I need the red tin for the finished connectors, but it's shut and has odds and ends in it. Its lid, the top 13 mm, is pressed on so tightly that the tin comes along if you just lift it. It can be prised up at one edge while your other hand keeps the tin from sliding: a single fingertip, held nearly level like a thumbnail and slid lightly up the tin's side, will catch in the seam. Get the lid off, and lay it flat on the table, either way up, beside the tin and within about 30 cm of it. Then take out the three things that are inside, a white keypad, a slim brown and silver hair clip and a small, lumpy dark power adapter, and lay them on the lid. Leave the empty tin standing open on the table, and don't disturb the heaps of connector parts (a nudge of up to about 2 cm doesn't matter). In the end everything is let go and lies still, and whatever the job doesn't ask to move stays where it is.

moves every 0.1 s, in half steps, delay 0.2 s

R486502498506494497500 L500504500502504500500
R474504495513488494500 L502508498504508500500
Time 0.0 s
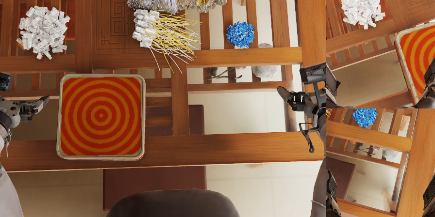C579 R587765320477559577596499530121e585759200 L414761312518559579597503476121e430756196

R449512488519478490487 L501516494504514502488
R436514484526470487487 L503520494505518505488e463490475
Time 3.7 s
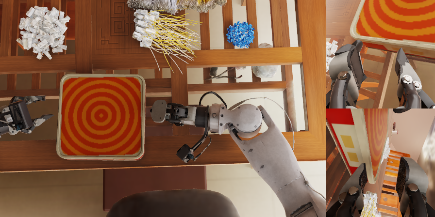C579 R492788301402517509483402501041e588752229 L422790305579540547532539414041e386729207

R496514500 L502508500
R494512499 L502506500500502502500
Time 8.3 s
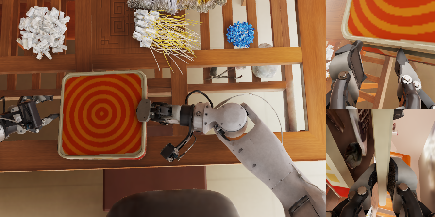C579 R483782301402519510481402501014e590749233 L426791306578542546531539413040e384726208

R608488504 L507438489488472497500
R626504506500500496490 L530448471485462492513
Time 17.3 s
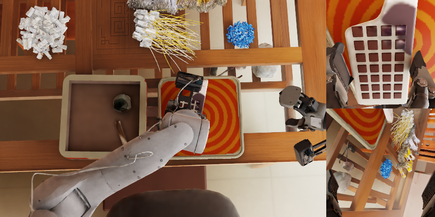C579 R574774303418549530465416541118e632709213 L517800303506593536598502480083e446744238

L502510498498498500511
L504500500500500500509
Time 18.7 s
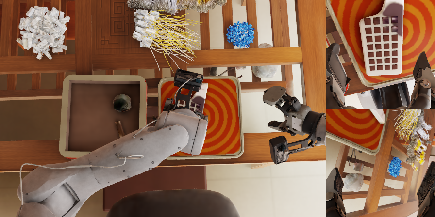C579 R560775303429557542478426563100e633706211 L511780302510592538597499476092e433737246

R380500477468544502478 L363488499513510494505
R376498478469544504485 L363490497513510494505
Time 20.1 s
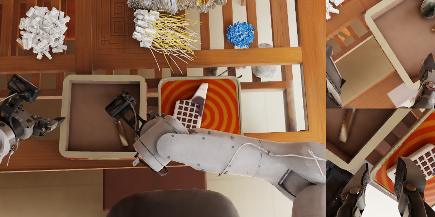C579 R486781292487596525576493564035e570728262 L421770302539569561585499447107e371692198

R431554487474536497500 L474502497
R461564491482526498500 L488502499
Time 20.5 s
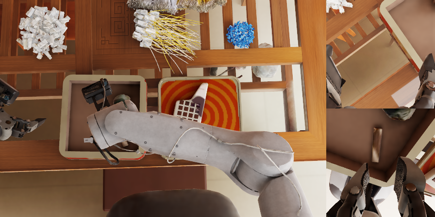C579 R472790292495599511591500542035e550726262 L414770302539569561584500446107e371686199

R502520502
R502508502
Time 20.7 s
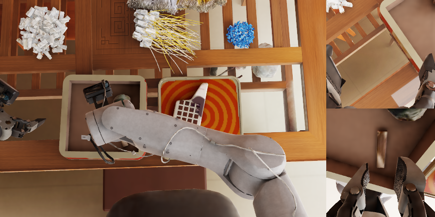C579 R471795291494599509591502541035e548727261 L414770302539569561584500446107e371686199

hold
hold
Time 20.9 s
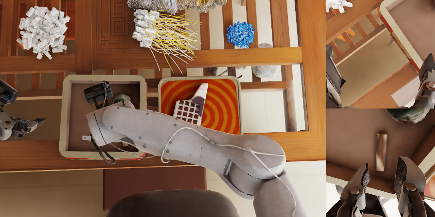C579 R471795291494599509591502541035e548727261 L414770302539569561584500446107e371685199

hold
hold
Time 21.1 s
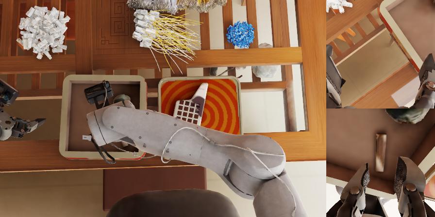C579 R471796291494599509591501541035e548727261 L414770302539569561584500446107e371685199

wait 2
R500504500
R500510500
R498514498
R498510498
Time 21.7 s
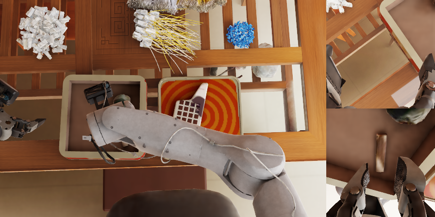C579 R471797291494599510591501541035e548728261 L414770302539569561584500446107e371685199

R500508498e495490505
R500510500500502498500e495490505
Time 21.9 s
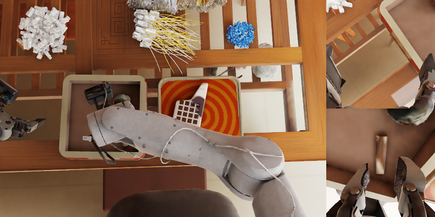C579 R471798291494599509591501541035e548728261 L414770302539569561584500446107e371685199

R503512506
R500506504
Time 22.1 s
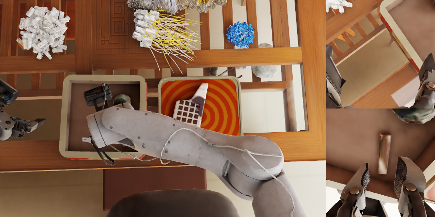C579 R471799290495599509591501540035e547727261 L414770302539569561584500446107e371685199

R500508500
R500512500
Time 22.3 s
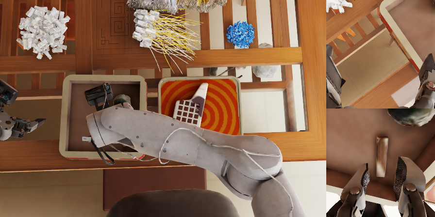C579 R471800290495599509592501540035e547727261 L414770302539569561584500446107e371685199

R500514500
R500508500
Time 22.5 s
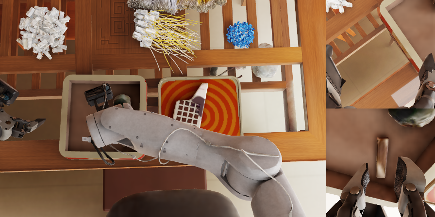C579 R471801290495599509592501540035e547728261 L414770302539569561584500446107e371685199

R498508500
R498512500
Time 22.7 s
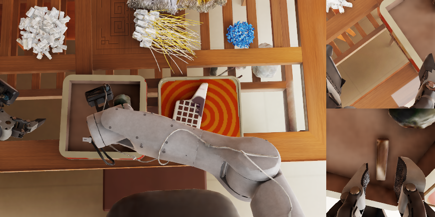C579 R471802290495599509592501540035e546728260 L414770302539569561584500446107e371685199

R500514500500502500500e496496501
R500508500e498492504
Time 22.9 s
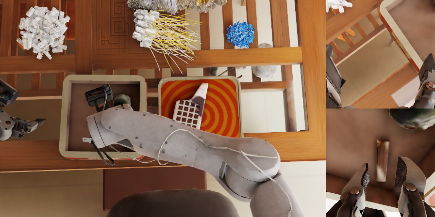C579 R470803290495599509592501540035e546729260 L414770302539569561584500446107e371685199

R501504504
R500506504
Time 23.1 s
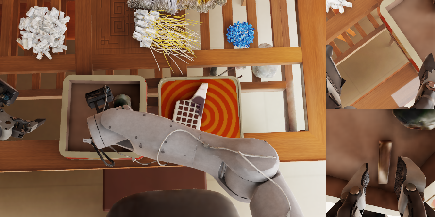C579 R471804290495599509592501539035e546728260 L414770302539569561584500446107e371685199

R502510502
R500510500
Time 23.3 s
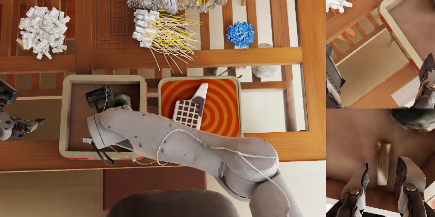C579 R470805290495599510592501539035e546728260 L414770302539569561584500446107e371685199

R500500500
R500500500
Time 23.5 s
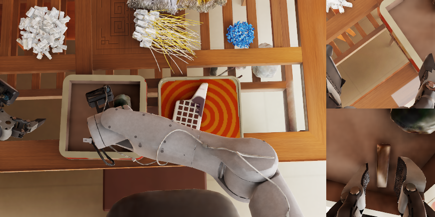C579 R470805291495599510592501539035e545728260 L414770302539569561584500446107e371685199

hold
hold
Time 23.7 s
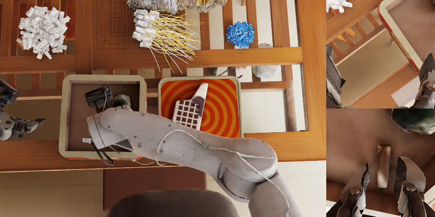C579 R470805291495599510592501539035e545728260 L414770302539569561584500446107e371685199

R502500500500500500466
R502500500500500500466
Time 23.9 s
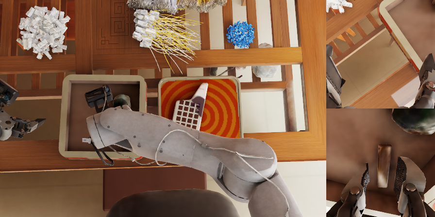C579 R470805291495599510592501539035e545728260 L414770302539569561584500446107e371685199

R502480500500500500478
R500460500500500500487
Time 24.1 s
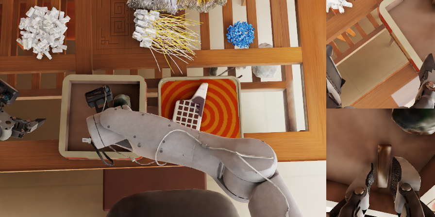C579 R470805291495599510592501539014e545728260 L414770302539569561584500446107e371685199

R499434506502500500487
R499420506502500500487
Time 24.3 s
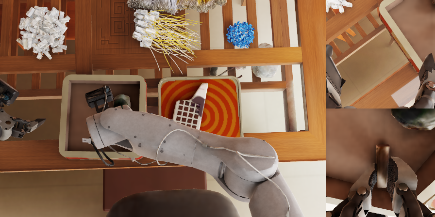C579 R470802290495599509592501539014e546727261 L414770302539569561584500446107e371685199

R499446508
R499478508
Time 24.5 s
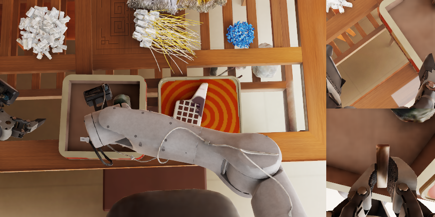C579 R470795290496600509592501539014e547724263 L414770302539569561584500446107e371685199

R502496502
hold
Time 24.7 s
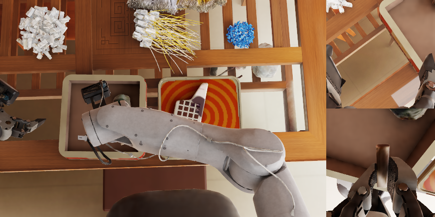C579 R470792290495599510592501539014e547722264 L414770302539569561584500446107e371685199

hold
R518498502
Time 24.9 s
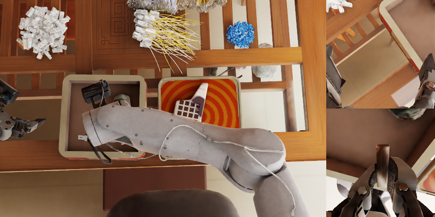C579 R470792290495599510592501539014e547722264 L414770302539569561584500446107e371685199

R536498502
R568500504
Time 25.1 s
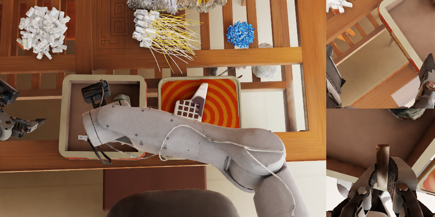C579 R471792290495599510592501540014e549722265 L414770302539569561584500446107e371685199

R590498505
R614500506
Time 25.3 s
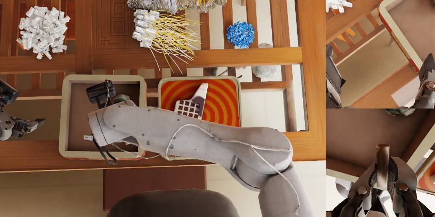C579 R477791290495599510592501540014e555722265 L414770302539569561584500446107e371685199

R628500506
R634500505
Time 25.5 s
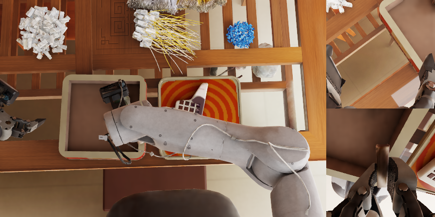C579 R487791291495599510592501540014e565723265 L414770302539569561584500446107e371685199

R636498505
R634498505e623474469
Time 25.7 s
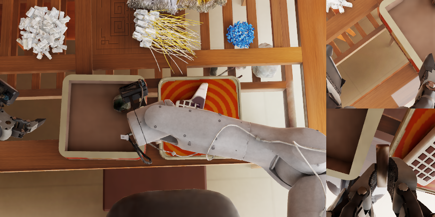C579 R500791291495599510592501540014e578723264 L414770302539569561584500446107e371685199

R636498507e618468460
R636506509
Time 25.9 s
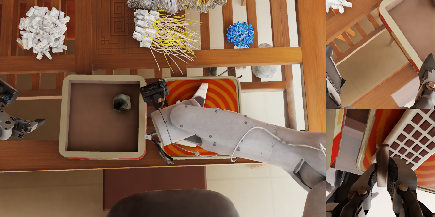C579 R513791291494599509592502540014e590721261 L414770302539569561584500446107e371685199

R634516507
R595540502
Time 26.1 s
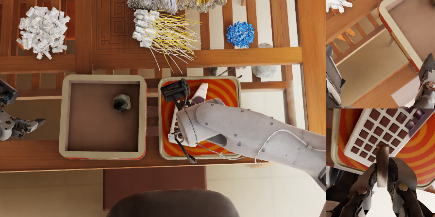C579 R526791292495599510592501540014e600718256 L414770302539569561584500446107e371685199

R556558501
R523554495
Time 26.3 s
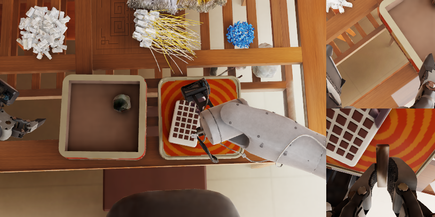C579 R537794293495599510592500539014e607718252 L414770302539569561584500446107e371685199

R511544495
R500524498500500500514
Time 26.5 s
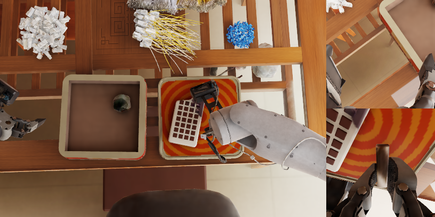C579 R540800293495599510592501539014e608719250 L414770302539569561584500446107e371685199

R498512498500500500512
R498504500500500502510
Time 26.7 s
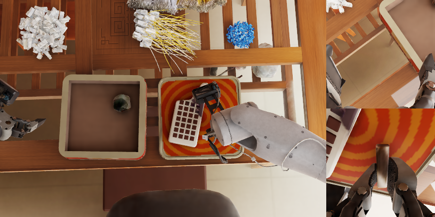C579 R540802293495599510592501539015e608720249 L414770302539569561584500446107e371685199

hold
hold
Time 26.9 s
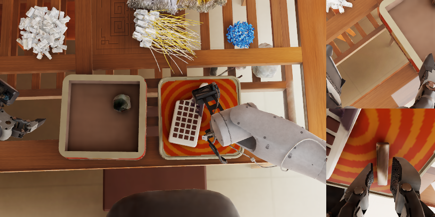C579 R540803293495599510592501539025e608721249 L414770302539569561584500446107e371685199

hold
hold
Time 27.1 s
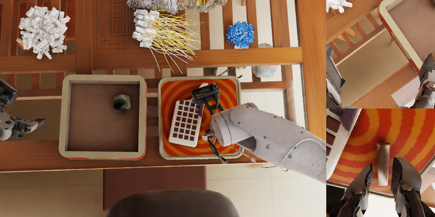C579 R540803293494599510592501539025e608721249 L414770302539569561584500446107e371685199

R500480500
R500458500
R479434507502490502500
R460424515503482504500
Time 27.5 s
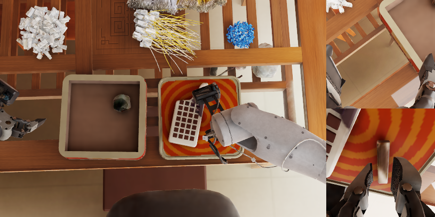C579 R540799292495599509592501539025e609719249 L414770302539569561584500446107e371685199

R414448528509462509517
R381478535510444513517
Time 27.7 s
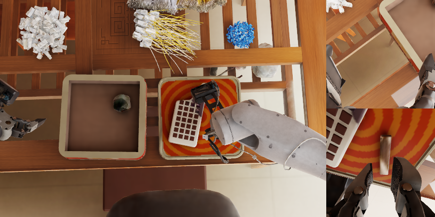C579 R537792293493599509590502544025e608717251 L414770302539569561584500446107e371685199

R365496533510440513525
R365500533510442513517
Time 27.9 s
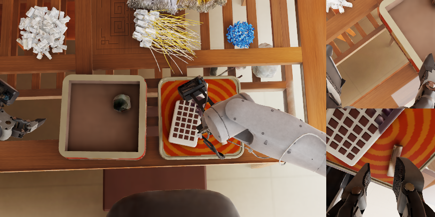C579 R525790297486598511579504562040e603717256 L414770302539569561584500446107e371685199

R365500531508440513518
R367500534508440513510
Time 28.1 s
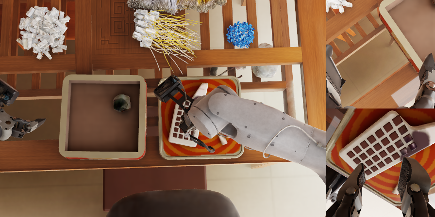C579 R512790300479597511563505577055e594718260 L414770302539569561584500446107e371685199

R367500536510442513505
R367500534510442513500
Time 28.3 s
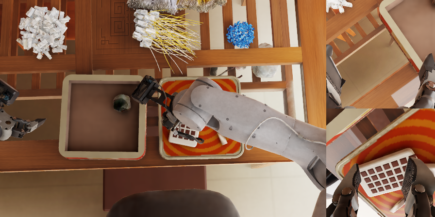C579 R498790304471596508544506590063e585718264 L414770302539569561584500446107e371685199

R382504528509450511500
R398508526507456509500e397504505
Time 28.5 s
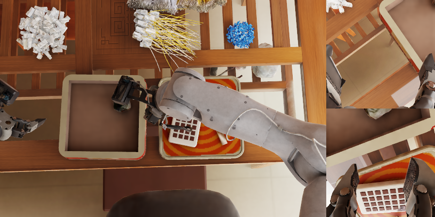C579 R485790307465594504523504597064e575718267 L414770302539569561584500446107e371685199

R438520514505468507500e428510497
R463530503503482506500
